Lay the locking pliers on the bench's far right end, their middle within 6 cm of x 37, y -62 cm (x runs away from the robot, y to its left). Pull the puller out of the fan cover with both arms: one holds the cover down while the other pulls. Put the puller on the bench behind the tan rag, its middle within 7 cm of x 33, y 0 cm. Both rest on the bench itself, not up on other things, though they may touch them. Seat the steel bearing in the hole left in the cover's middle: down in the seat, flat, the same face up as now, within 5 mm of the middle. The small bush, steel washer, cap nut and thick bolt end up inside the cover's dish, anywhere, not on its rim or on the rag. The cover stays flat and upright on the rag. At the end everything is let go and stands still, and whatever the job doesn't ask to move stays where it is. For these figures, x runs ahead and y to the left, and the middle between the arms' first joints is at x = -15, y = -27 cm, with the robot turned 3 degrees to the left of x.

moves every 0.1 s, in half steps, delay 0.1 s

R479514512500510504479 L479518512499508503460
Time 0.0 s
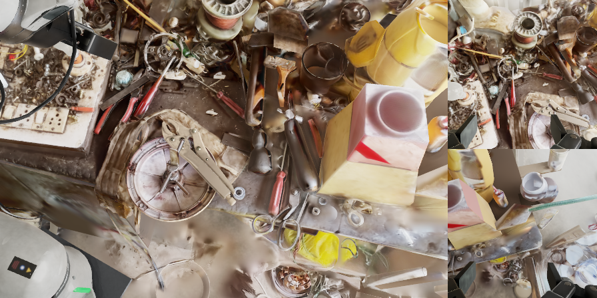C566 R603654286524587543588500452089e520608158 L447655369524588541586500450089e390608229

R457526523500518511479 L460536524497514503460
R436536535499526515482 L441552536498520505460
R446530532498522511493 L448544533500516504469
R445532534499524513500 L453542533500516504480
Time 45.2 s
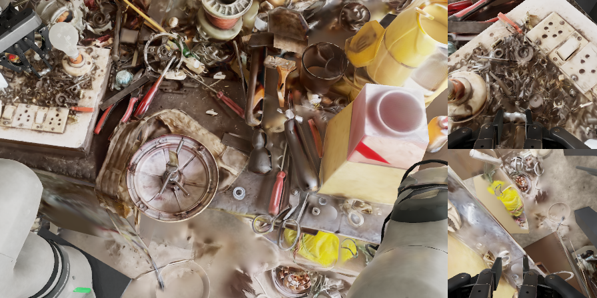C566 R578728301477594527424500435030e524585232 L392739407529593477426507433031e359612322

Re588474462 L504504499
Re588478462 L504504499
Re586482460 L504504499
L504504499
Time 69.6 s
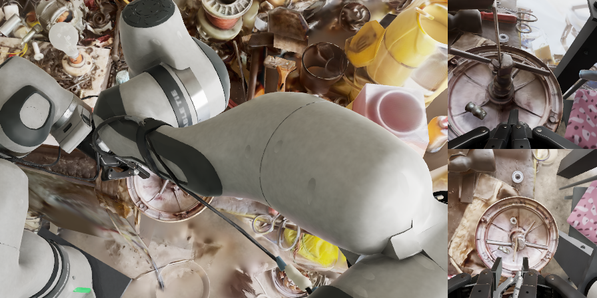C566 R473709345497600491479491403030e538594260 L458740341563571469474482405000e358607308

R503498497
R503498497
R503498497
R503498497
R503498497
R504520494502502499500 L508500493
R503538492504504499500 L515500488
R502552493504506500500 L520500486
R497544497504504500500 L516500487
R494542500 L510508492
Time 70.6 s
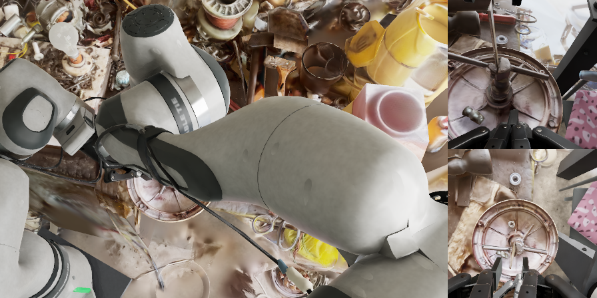C566 R475712343499600492477492403030e538594260 L460740339563571469473482405000e358607309

R491540504 L503516497
R490538506504502505500 L499518498
R488536507504502505500 L497520499
R488534509 L498520501
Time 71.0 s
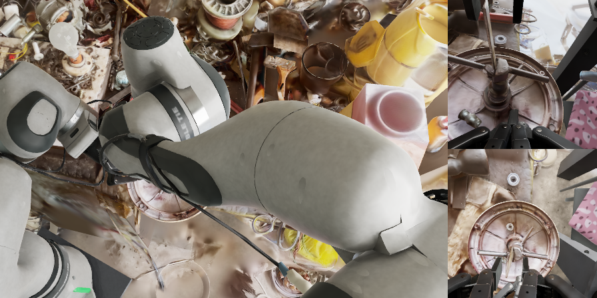C566 R475716343500600492476492403030e538595260 L461742339563571469474482405000e358607312

R488532509 L497520503
R488530509 L498520505
R488528507 L497518508
R488528507 L497516508e488522513
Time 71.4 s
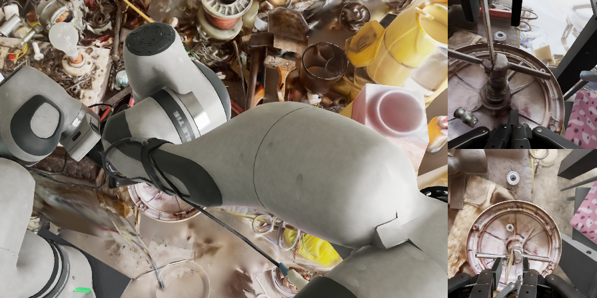C566 R475719343500600492476492403030e538596261 L461744338563571469475481405000e359608314

R488524507 L497514508e487520510
R488522509 L497512508
R488520509 L497510508
R488520509 L497510508
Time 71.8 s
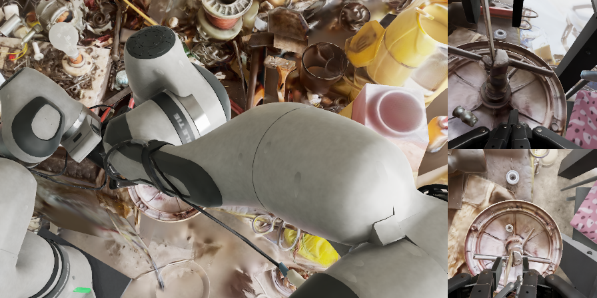C566 R475720342500600492476492403030e537596262 L461746338563571469475481405000e358610316

R488518509 L494510507
R488518509 L494508507
R488516509 L494508507
R488516509 L494506507
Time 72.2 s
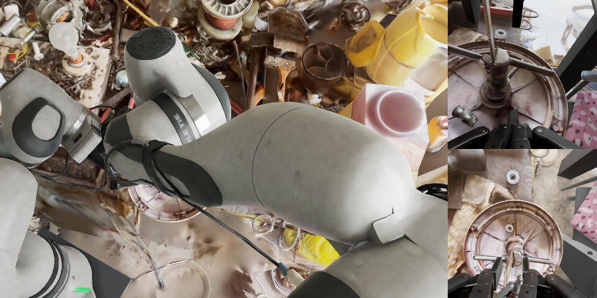C566 R475721343499600493476493403030e537596262 L461746338564571469475481405000e358610316

R491514505 L494506507
R495510504 L496504506
R496504501 L498502505
R498500501
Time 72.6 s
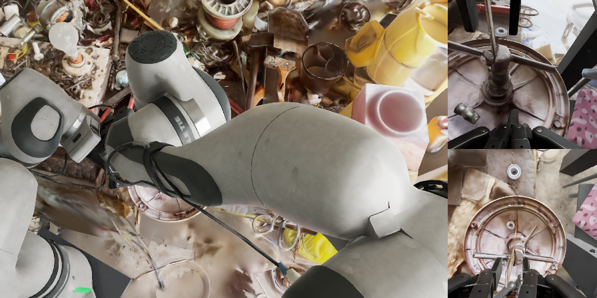C566 R473723343498600493476493403030e537597263 L460747339563571469474482405000e358611316

hold
hold
hold
hold
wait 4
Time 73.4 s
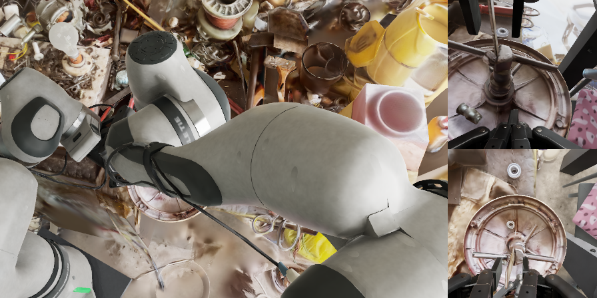C566 R473723343498600494476493403030e537597263 L461747339564571469474482405000e357611317

hold
hold
hold
R502498499500500500470 L499502498
R502498499500500500470 L500504500
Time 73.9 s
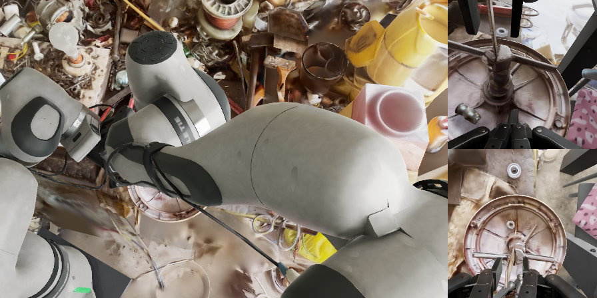C566 R473723343498600494476493403028e537597263 L461747339564571469474482405000e357611317

R502498499500500500474 L500506500
R502498499500500500484 L500508500
R502498499500500500494 L500506500
L500504500
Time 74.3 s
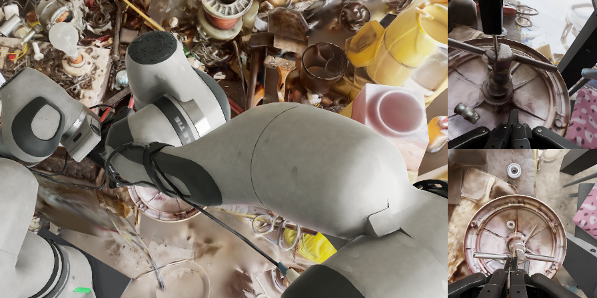C566 R473723343498600494476493403004e537597263 L461747339563571468473481405000e357612317

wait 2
R502490499
R502482499
R502474499
R503468497
R503464497
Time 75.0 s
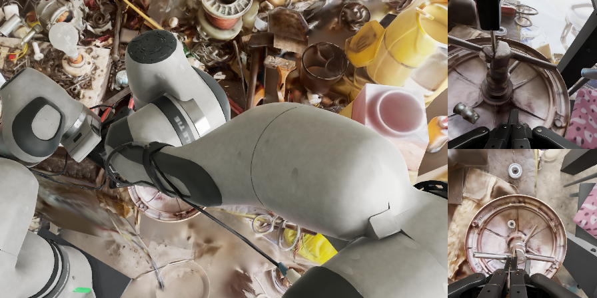C566 R473722344498600494476494403003e537597263 L461747339563571468473481405000e357612317

R502460495
R504446499
R505434502
R506444504
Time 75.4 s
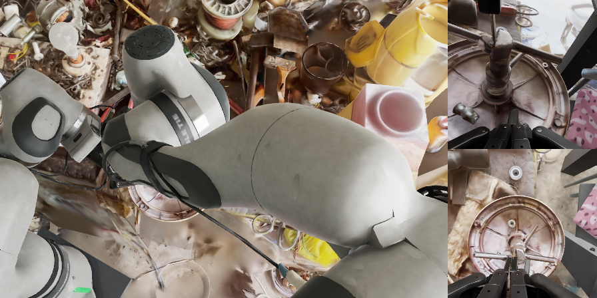C566 R473718344498600495475495403004e537595261 L461747339563571468474481405000e357612317

R503458501
R498476494494498502496
R495488491493498503496
R494492490493498503497
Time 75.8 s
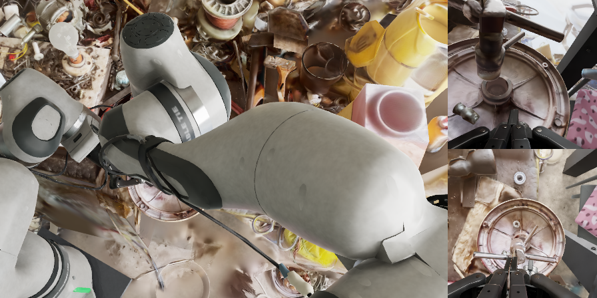C566 R475713345499600496474496403004e538594259 L461747339563571468474481405000e357612317

R493492494495496504497
R495494498
R496496501
hold
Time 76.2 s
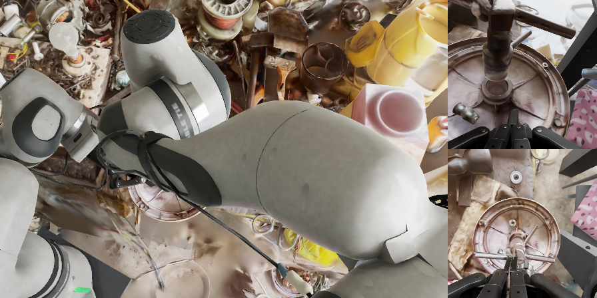C566 R474712344498600494476494403004e538594259 L461747339563571468474481405000e357612317

hold
hold
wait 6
R513504527498500501497 L498496501
R525504555 L498490501
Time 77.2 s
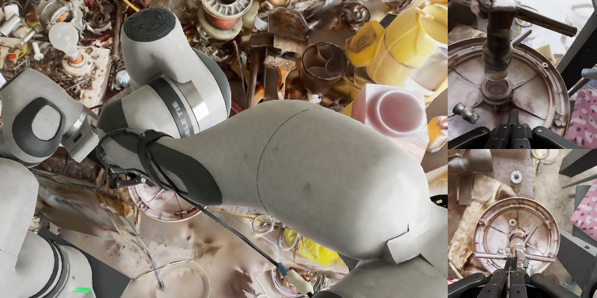C566 R474711344498600494476493403003e538594259 L461747339563571468474481405000e357612317

R534504577496500500497 L498484501
R541506594 L480462510
R542508602 L460442520
R539510601497500497497 L444430522
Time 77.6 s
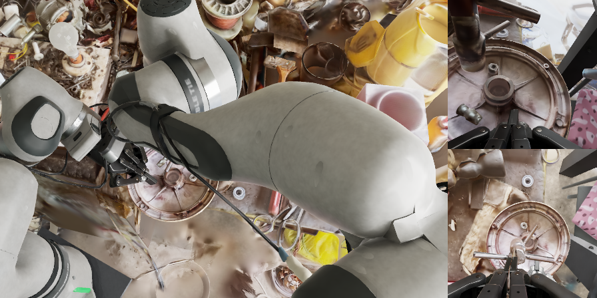C566 R479711353497600492475491403003e539597264 L461746340564571469473483405000e357611315

R539510601 L429426521
R540510603498498494497 L426424520
R539510601498498494497 L429426517e498476379
R540514603498498494497 L432424518496500501522e500484389
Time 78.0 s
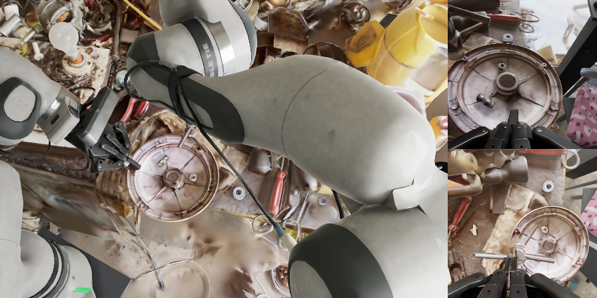C566 R485711366496599489475489404003e541604272 L452736345564571471474484405000e355607299

R538518603498498494497 L434422517496502501522
R535522602500498494497 L441420519497502499520
R524542585500498494497 L447420518497500499510
R514556565502498493497 L456426515
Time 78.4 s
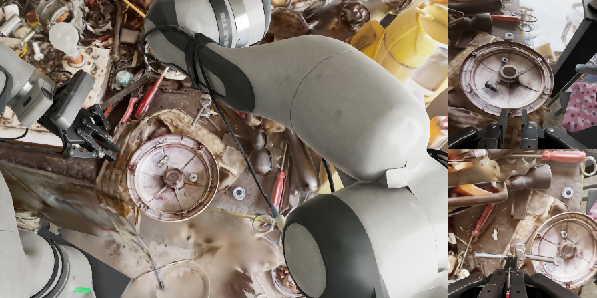C566 R491712379496599487475487404003e541614279 L441727349562572470474483405022e355605286

R506562549502498493497 L465432509
R504558537501498491497 L472440506494500496500
R505546530503498490497 L479446502494500496500
R506536528503498490497 L485452499494502496500
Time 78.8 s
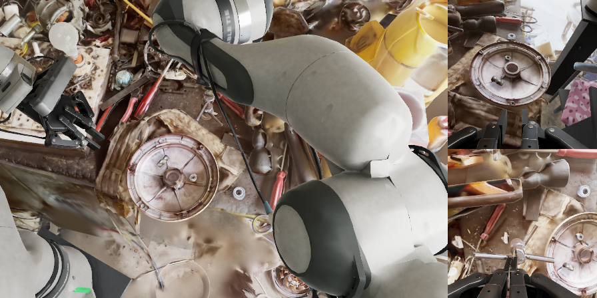C566 R492720384495599486475485404003e540622285 L435721352562573471475484405022e355605279

R506522521503498492497 L492460495494500496500
R506518517503498492497 L499466492494500496500
R507518512505498492497 L502470489496500495500
R508518510505498490497 L504472488496500495500e498508477
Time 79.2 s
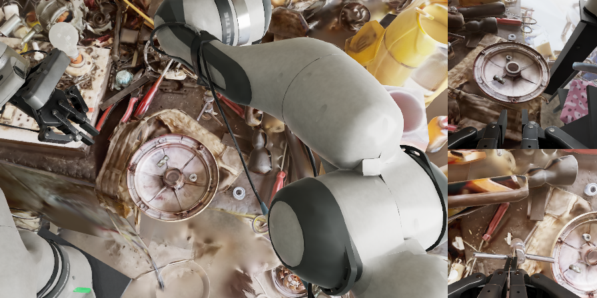C566 R492723386495599486475485404003e539626287 L433719354562573471475484405022e355606278

R506520510505498490497 L503474486496500495500
R506520510505498492497 L503474486494500496500
R506520510505498492497 L503478490
R505518513505498492497 L502486495
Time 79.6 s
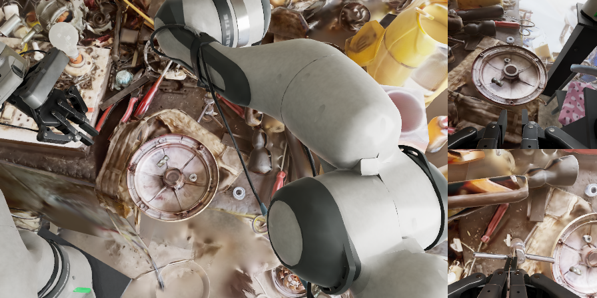C566 R493725386495599485475485404003e539627287 L433717353563571470474483405022e355606277

R505516513505498492497 L501494497
R506516515505498492497
R506514515507498491497
R506512515507498491497
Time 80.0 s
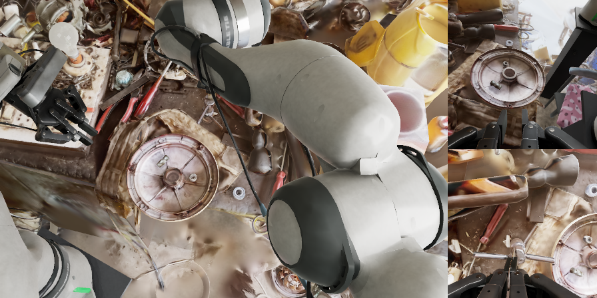C566 R493726385496599485475484404003e539627287 L433715352564571469474482405022e354607275

R506510515508498493497
R504510516508498493497
R504510516508498493497
R502508512506498493497
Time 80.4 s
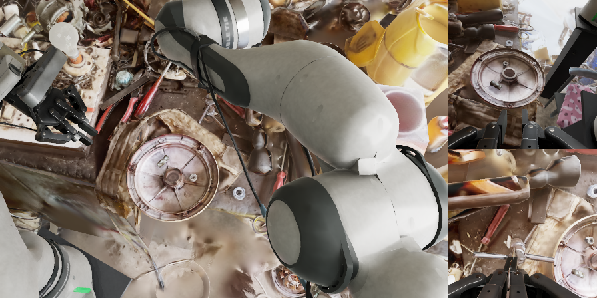C566 R493726386497599486475485404003e538627287 L433715352564571469474482405022e354607275

R501506508504500494497
R502506506
R503506503
R503506503
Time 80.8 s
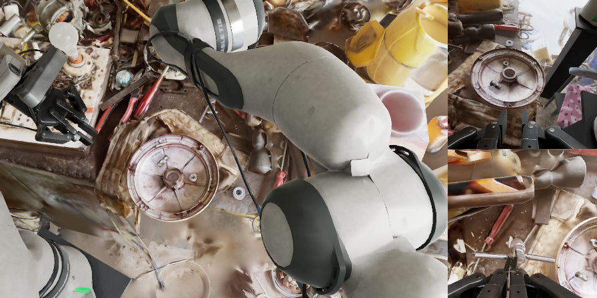C566 R493726387499599488477488404003e537627287 L433715352564571469474482405022e354607275

R504506500
R503506501
R502506499
R501506497
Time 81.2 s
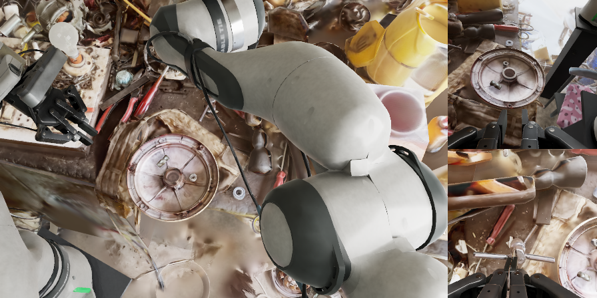C566 R493726387500599488475489404003e537627287 L433715352564571469474482405022e354607275

R501504497
R501504497
R501504497
R501504497
R501504497
R501504497
R501504497
R501504497
R501504497498498501538
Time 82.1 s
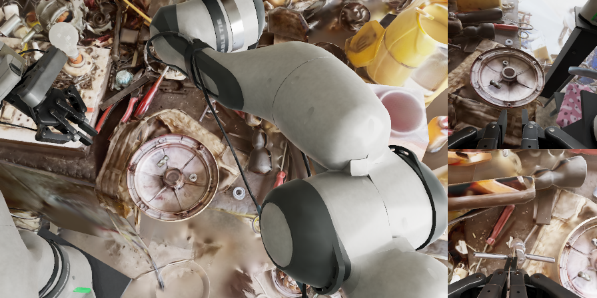C566 R493727388500599488475489404003e537628287 L433715352563571469474482405022e355607276

R501504497498498501538
R499502498499500503535
R496492500499500503525
R494484502501500504516
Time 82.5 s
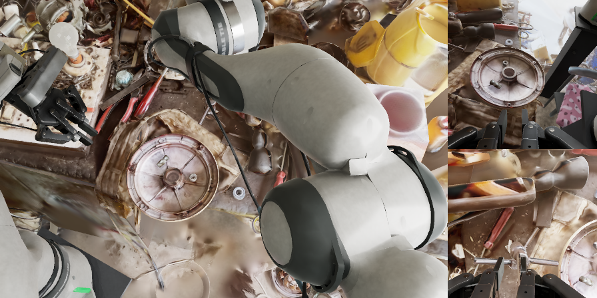C566 R494729387500599487475488404030e537629288 L433715352563571469474482405022e355607276

R494482502501500502506
R494484500
R494486496
R493488494
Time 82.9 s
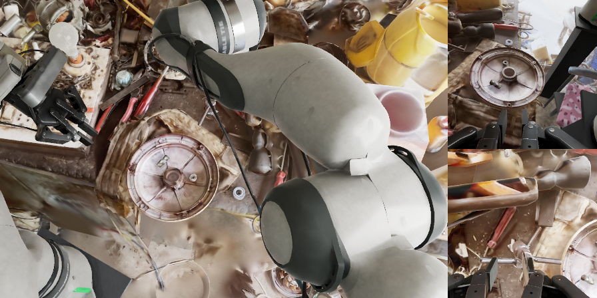C566 R494728388500599488475489404041e537629288 L433715352563571469474481405022e355607276

R495492491
R497494493
R499498492
R501500491
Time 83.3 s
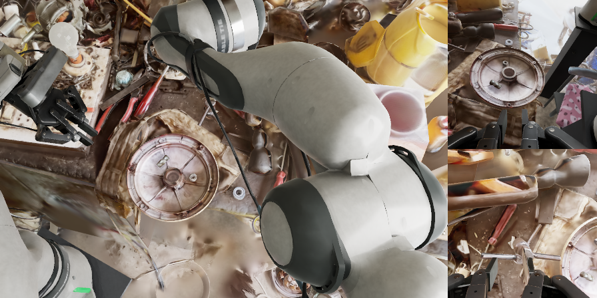C566 R493727388499599489475489404041e537628287 L433715352563571469474481405022e355607276

R502500493
R502500495
hold
hold
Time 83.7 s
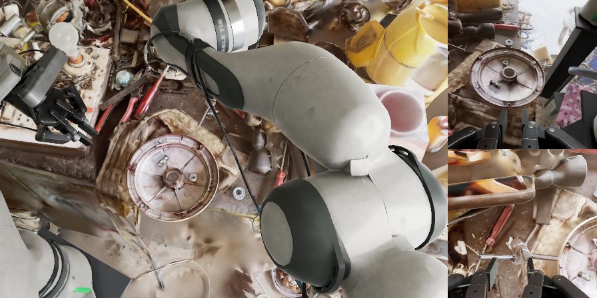C566 R493727387499599488475488404041e537628287 L433715352563571469474481405022e355607276

hold
R500500494506498500500
R498500488512498498500
R498500490512498498500
R504500488516500496500
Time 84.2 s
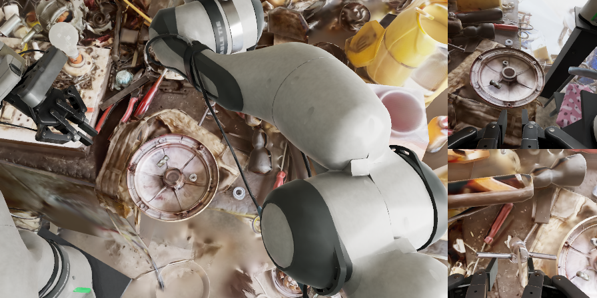C566 R492727386499599489476489404041e537626286 L433715352563571469474481405022e355607276

R508500488519502495500
R512502493519502493500
R515502494515504494460
R515502499510504494460
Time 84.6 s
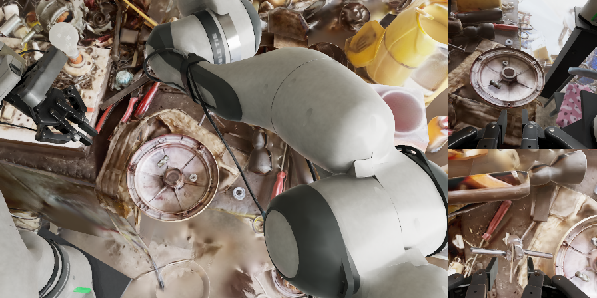C566 R491727384500600494477494403040e537621284 L433715352563571469474481405022e355607276

R514502503509504496462
R512502508507502497472
R511504511507502497483
R507504508506502498493
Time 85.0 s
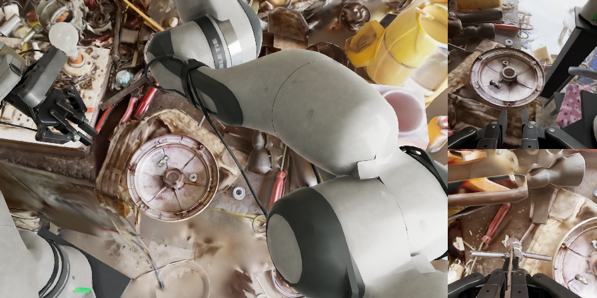C566 R492726384501600496477497403005e538618282 L433715352563571469474481405022e355607276

R504502505
R502502506
R502502506
R501502504
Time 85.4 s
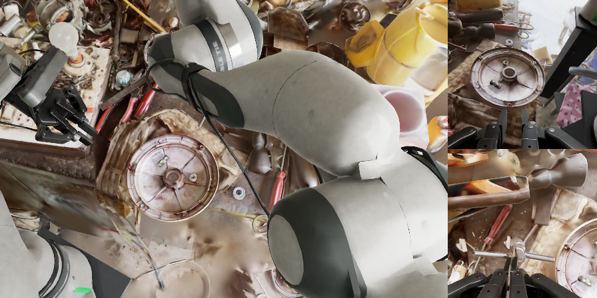C566 R492727384502600498476499403004e538618282 L433715352564571469474482405022e355607276

R501502504
hold
hold
hold
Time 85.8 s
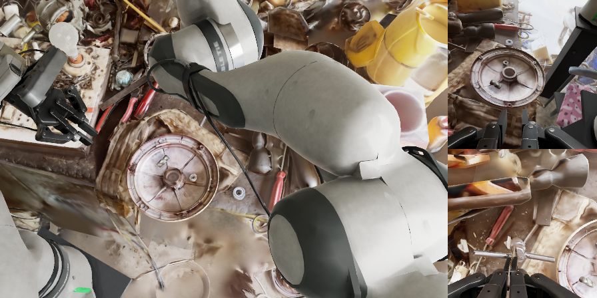C566 R493727384502600499476499403004e538618282 L433715352564571469474482405022e355607276

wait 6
R497492503496500501496
R498480505493500503496
R485474517486500503496
R470470529482500505496
R464474529485498506496
R452484531488498509496
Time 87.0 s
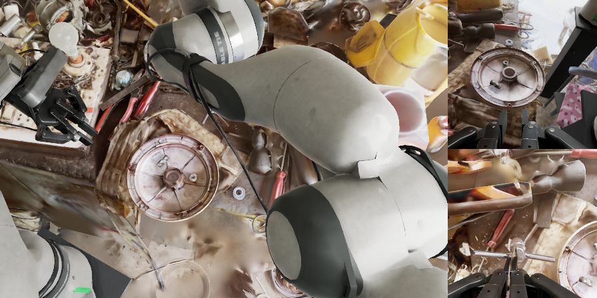C566 R494725386503600495474496403004e537621284 L433715352564571469474482405022e355607276

R450492530488498509496
R451494528488498509496
R454494526488498509496
R462492519490496508496
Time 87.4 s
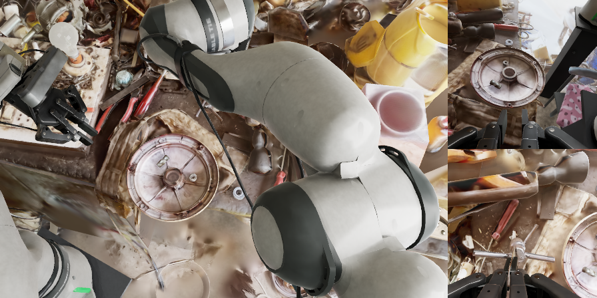C566 R490725390503600491474492404004e534629287 L433715352564571469474482405022e355607276

R468494512495496508496
R471498509495496508496
R475496503496498506496
R478494500496498506496
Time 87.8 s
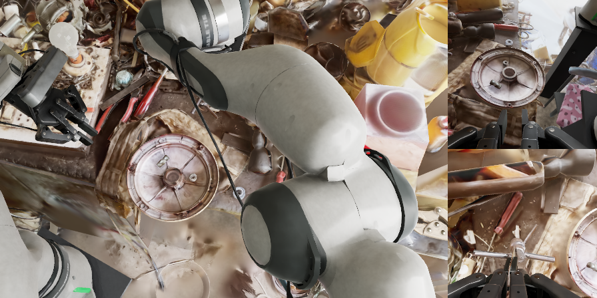C566 R488727393502599490474491404004e532636289 L433715352564571469474482405022e355607276

R479496495496496506496
R479498495496496506496
R479500495496496506496
R479500495496496506496
R479502495496496506496
R479502495496496506496
R479502495496496506496
R479502495496496506496
R479502495496496506496
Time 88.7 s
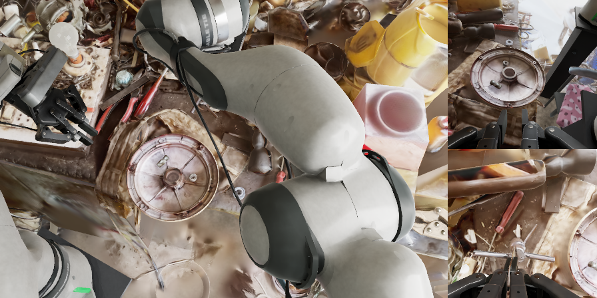C566 R488727393501599490474491404004e531637290 L433715352564571469474482405022e355607276

R483502494495498504496
R487502494
R489502494
R493502494
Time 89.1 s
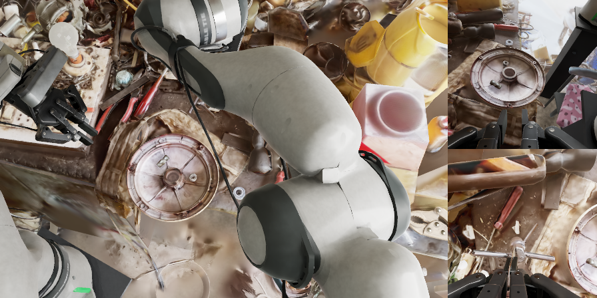C566 R486727393500599489475489404004e531639290 L433715352564571469474482405022e355607276

R496502495
R500502496
R501502497
R503502497
